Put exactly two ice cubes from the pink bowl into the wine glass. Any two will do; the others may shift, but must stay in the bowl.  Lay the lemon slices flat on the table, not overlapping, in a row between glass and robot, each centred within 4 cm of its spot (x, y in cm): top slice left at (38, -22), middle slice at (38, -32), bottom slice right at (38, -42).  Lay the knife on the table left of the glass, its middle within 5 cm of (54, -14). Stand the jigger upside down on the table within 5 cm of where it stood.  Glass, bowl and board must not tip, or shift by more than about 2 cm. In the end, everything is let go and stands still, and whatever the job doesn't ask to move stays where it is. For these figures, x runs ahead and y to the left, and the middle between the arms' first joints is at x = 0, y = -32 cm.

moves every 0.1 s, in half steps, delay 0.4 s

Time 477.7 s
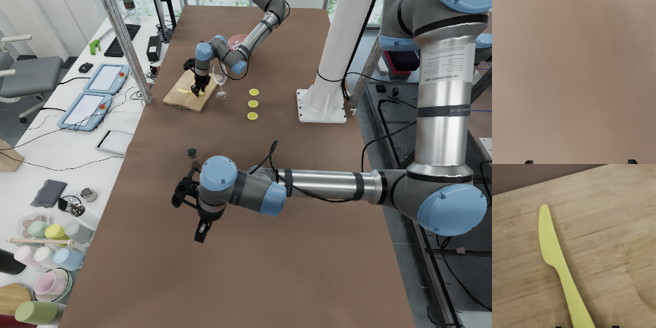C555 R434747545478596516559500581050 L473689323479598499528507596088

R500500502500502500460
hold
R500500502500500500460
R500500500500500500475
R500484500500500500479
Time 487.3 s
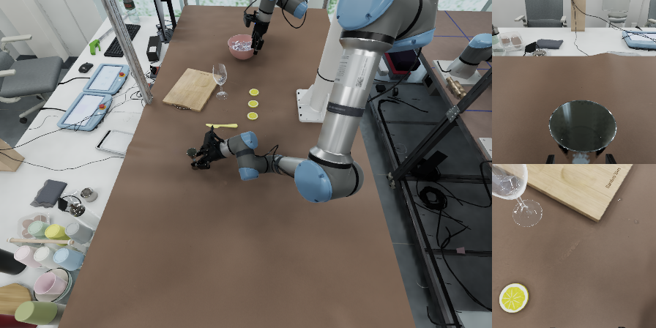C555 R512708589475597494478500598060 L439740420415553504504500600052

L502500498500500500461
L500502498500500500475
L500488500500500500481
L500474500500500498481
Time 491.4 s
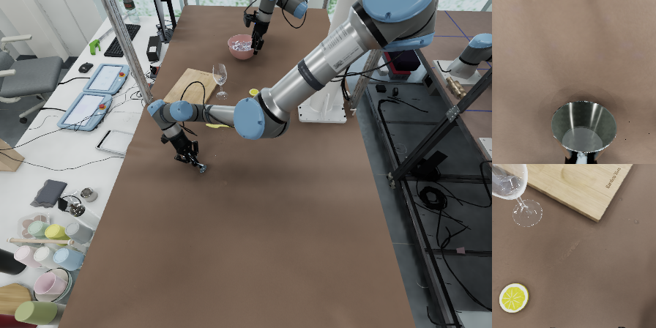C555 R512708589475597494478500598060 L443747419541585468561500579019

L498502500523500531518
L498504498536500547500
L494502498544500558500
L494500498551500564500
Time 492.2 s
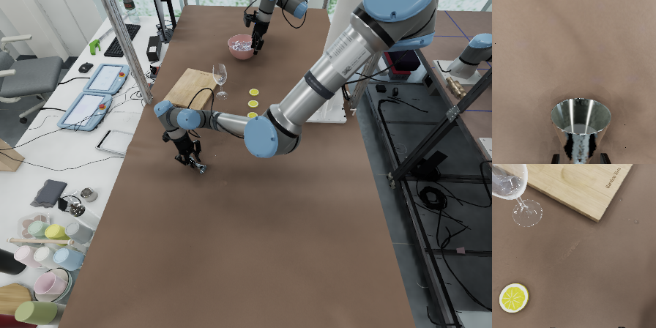C555 R512708589475597494478500598060 L442748420525595480561500579042

L500496504549500560500
L498496504549500560500
L498496502549500560500
L498496502547500560500
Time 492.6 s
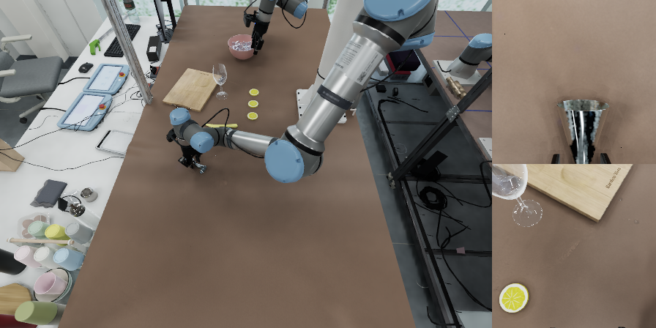C555 R512708589475597494478500598060 L441749420498600501561501579042

L500498498540500550500
L500498498534500543500
L502498496523500529500
L502498496515498519500
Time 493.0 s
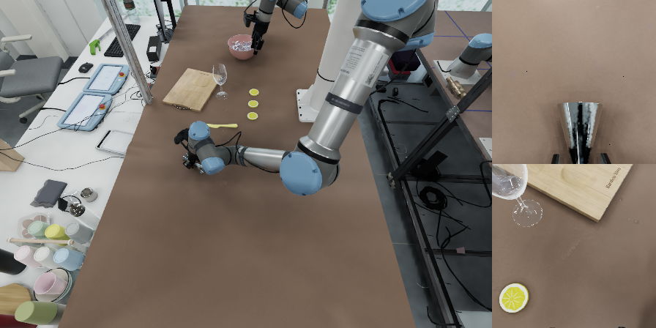C555 R512708589475597494478500598060 L441748421473594520561500579042

L502500496508498510500
L502500496504498506500
L502502496
L500502496
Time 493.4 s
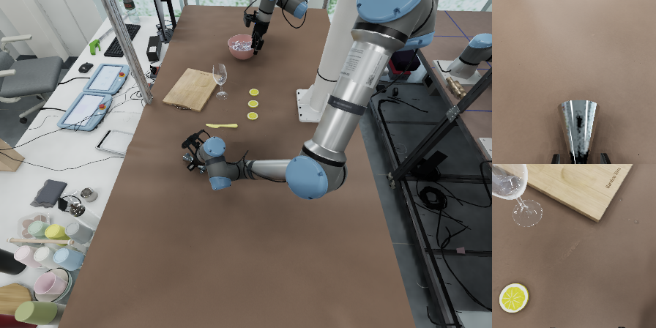C555 R512708589475597494478500598060 L440748421456584534561500579042

L500502496
hold
hold
hold
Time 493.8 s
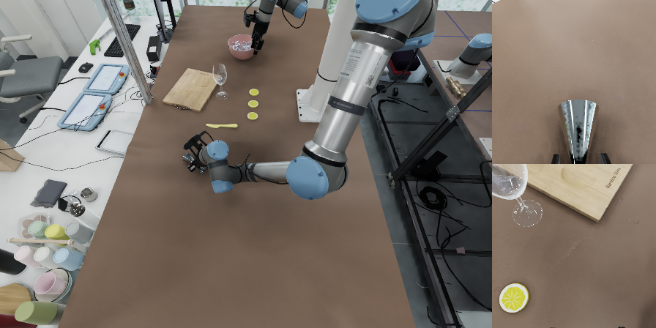C555 R512708589475597494478500598060 L440748421453581536561500579042

hold
hold
L500500500500500498460
L500500500500500498460
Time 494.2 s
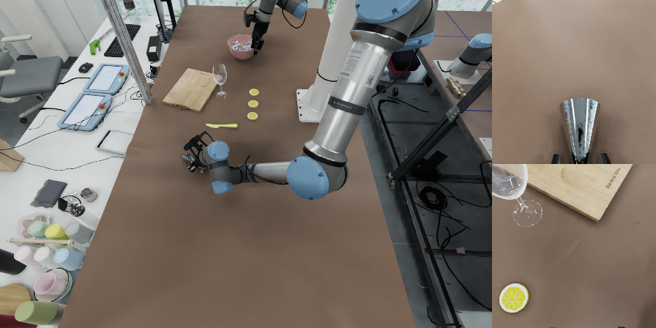C555 R512708589475597494478500598060 L440748421453581536561500579042

L500498500500500500460
hold
L496496500500500500470
L496496500500500500482
L498484500500500500482
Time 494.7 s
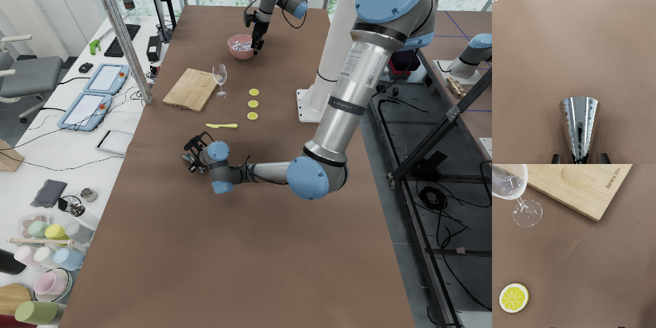C555 R512708589475597494478500598060 L441748421454581535561500579036

L502474500500502500482
L504462500494506492490
L506458496487508485490
L508458496477514473490
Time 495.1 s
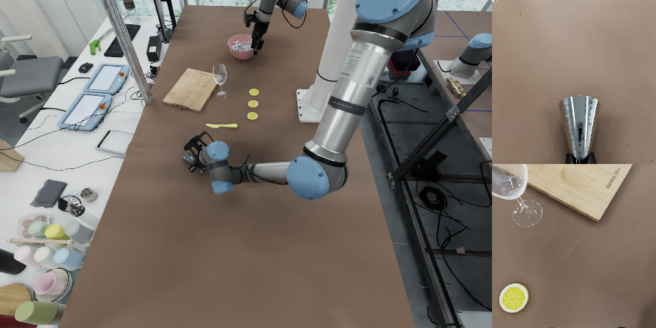C555 R512708589475597494478500598060 L441748420454581535561500580019

L508460496468518463490
L508464496462522458490
L506466498458524454490
L508468498458524454490
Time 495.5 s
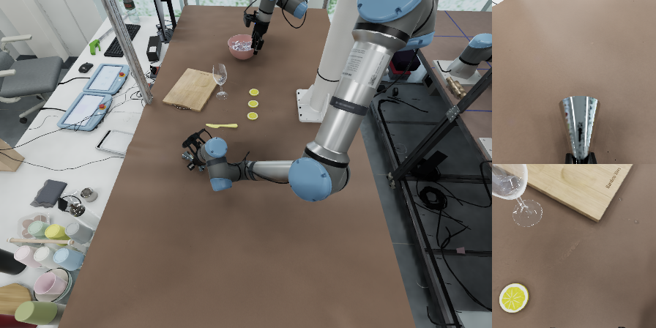C555 R512708589475597494478500598060 L440745421455582535562500579019

L508470498456524454490
L508472498456524456490
L508474498454524458490
L508474498452524458490
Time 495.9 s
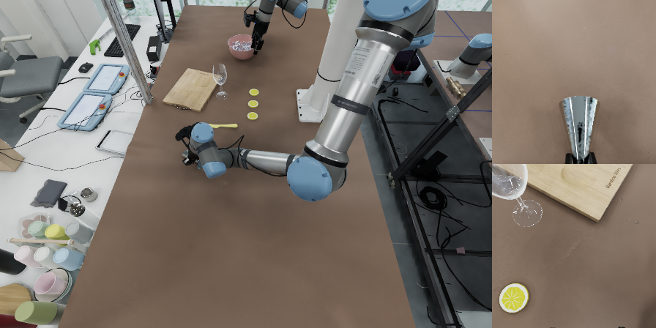C555 R512708589475597494478500598060 L441740420473593523569501573018

L508474498450524458490
L508476498442528454490
L508476496436530453490
L508480494426532451490
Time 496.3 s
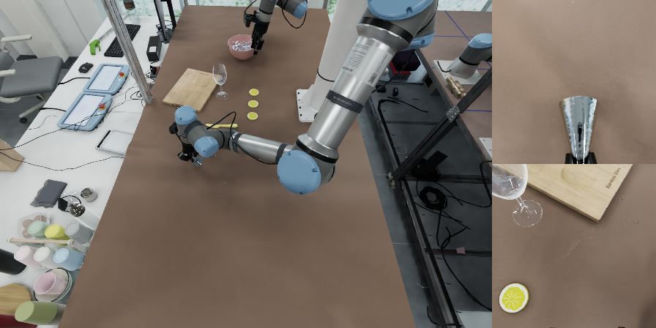C555 R512708589475597494478500598060 L442737419493600507576501565018

L512482496420536449490
L510486496414538451490
L510488496410538452490
L510494498414536457490
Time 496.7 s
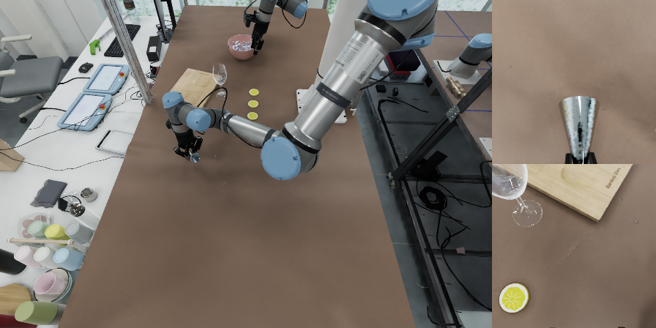C555 R512708589475597494478500598060 L441734419510598483583501556018

L508498500420534463490
L506508502439526472490
L506520502455520480490
L504526504471512487490
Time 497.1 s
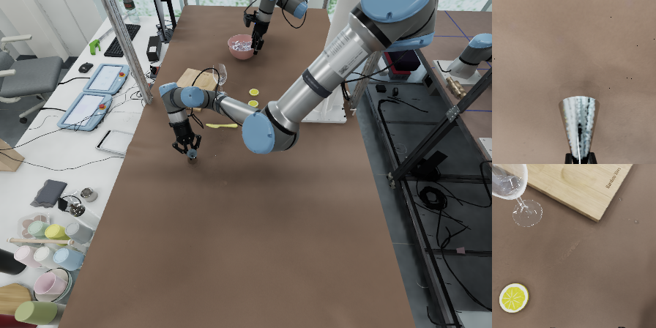C555 R512708589475597494478500598060 L442733417523583449590502543018

L504530504484508493490
L504526504492504496490
L504520504
L504514504
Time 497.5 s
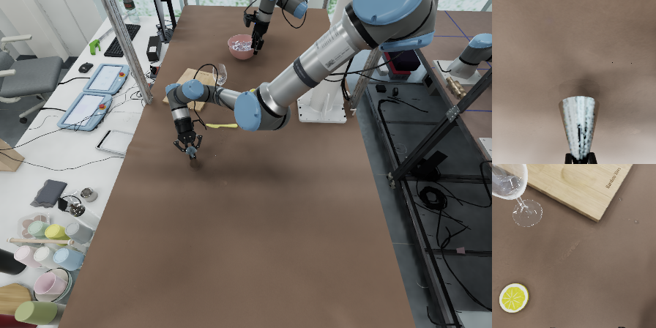C555 R512708589475597494478500598060 L442733417525562426595500532018

L502508504
L502506504
L502506504
L502504502
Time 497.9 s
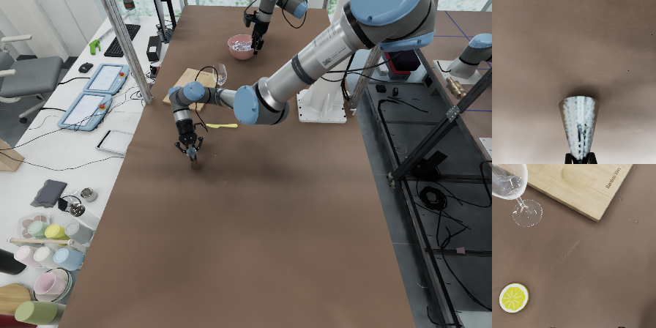C555 R512708589475597494478500598060 L443736417525558422595500530019

L502504502
hold
hold
hold
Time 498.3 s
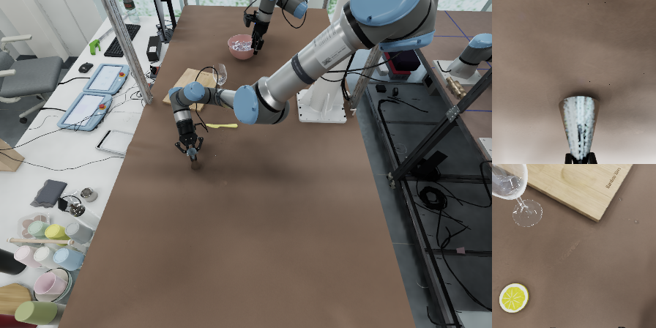C555 R512708589475597494478500598060 L443736417525557422595500530019

L500498500500500500540
L500498498500500500540
L496492508500500500540
L495486516500500500540
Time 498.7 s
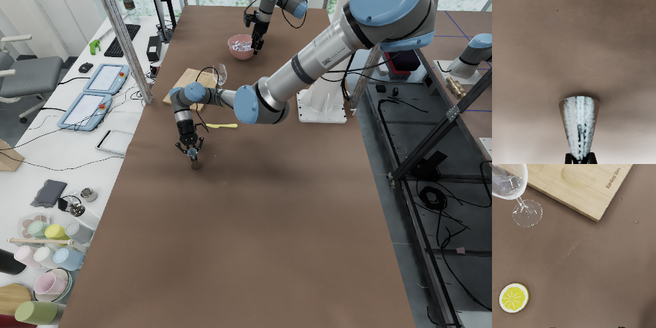C555 R512708589475597494478500598060 L443737417525557422595500530019

L486466543500500500540
L479448565500500500529
L477414573500500500514
L475386573500500500512
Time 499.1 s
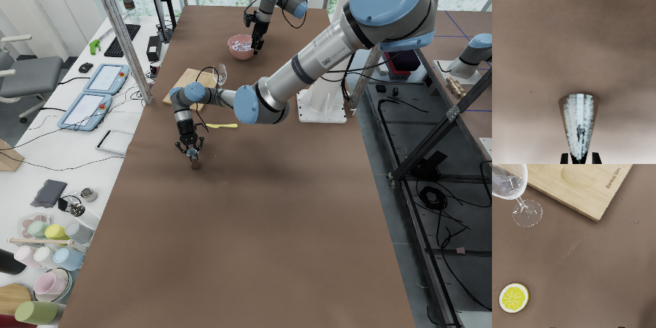C555 R512708589475597494478500598060 L443737418525557422595500530034

L478366557500500500506
L482358543
L487378527
L493400514
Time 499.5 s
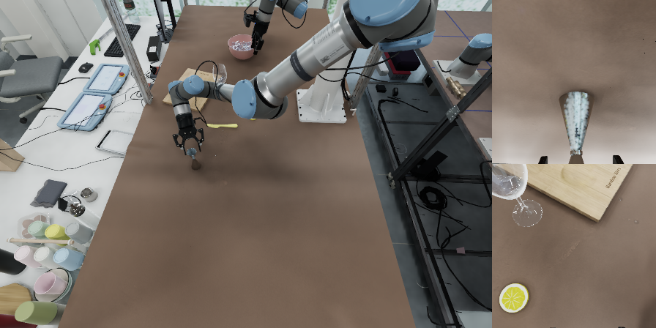C555 R512708589475597494478500598060 L441731424525557422596500530067

L494432508
L496458502
L498476498
L498486498
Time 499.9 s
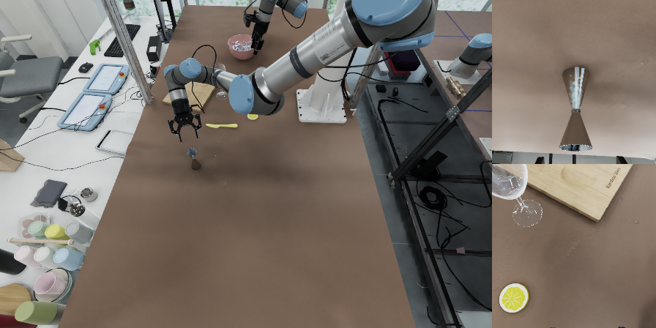C555 R512708589475597494478500598060 L439718430524557422596499529070

L498492496
L498496496
L498498494
L498498496
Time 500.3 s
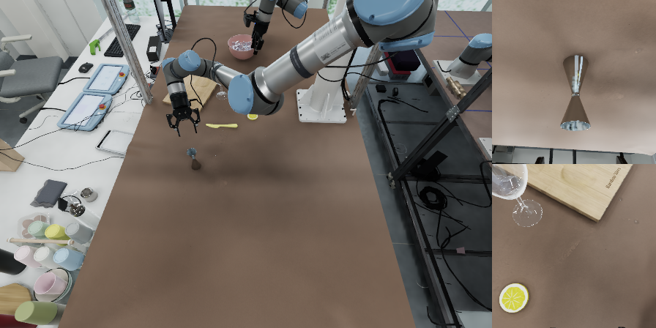C555 R512708589475597494478500598060 L439710432524557422596499529070

hold
hold
hold
hold
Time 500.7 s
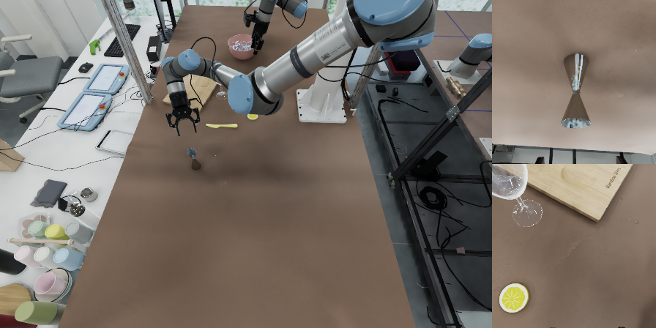C555 R512708589475597494478500598060 L439709431524557422596500529070

hold
hold
hold
hold
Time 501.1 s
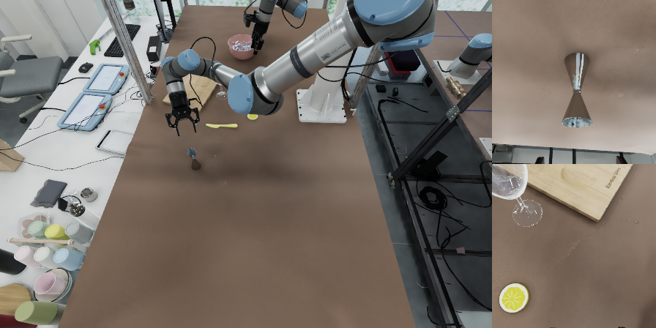C555 R512708589475597494478500598060 L438709431524557422596500530070

hold
hold
hold
hold
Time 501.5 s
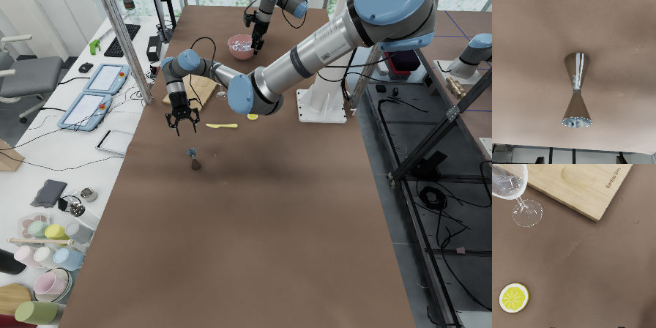C555 R512708589475597494478500598060 L438709431524557422596500530070

hold
hold
hold
hold
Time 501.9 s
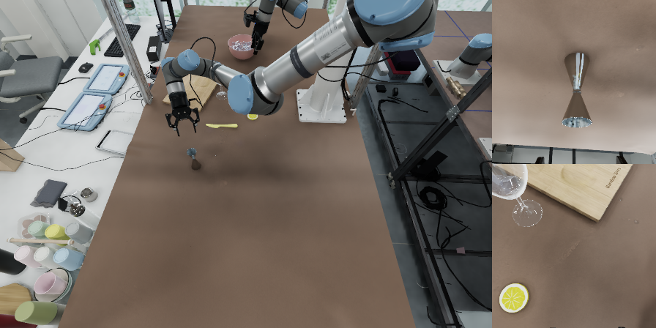C555 R512708589475597494478500598060 L438709431525557422595500530070

done
